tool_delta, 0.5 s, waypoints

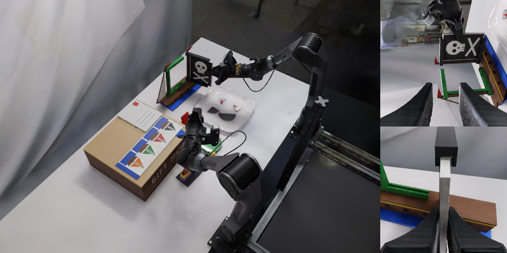R 95 1005 1094, -83 38 41, 44 -1 90, 6. L 30 909 760, 18 14 97, -2 99 -13, 26. Camera 1158, 0 79 61, 100 0 0

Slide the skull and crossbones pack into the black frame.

R503501505499500501498 L500500500500500500501
